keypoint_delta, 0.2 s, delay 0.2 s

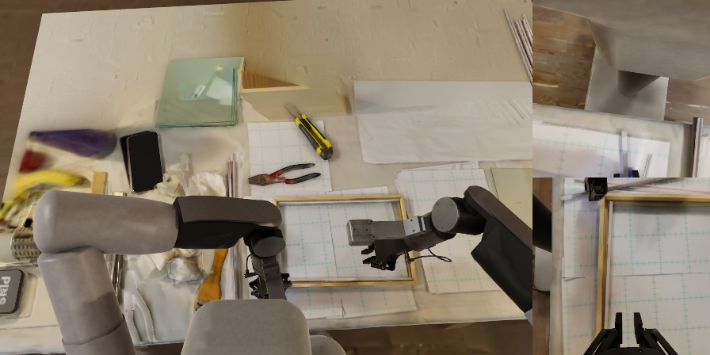R 205 950 272, -42 91 -1, -2 0 100, 13. L -1 1024 202, 6 97 -24, -97 0 -24, 15. Camera 1038, -1 90 44, 100 1 0

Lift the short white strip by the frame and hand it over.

R500500500500500505500500496 L499501500514500503486500497
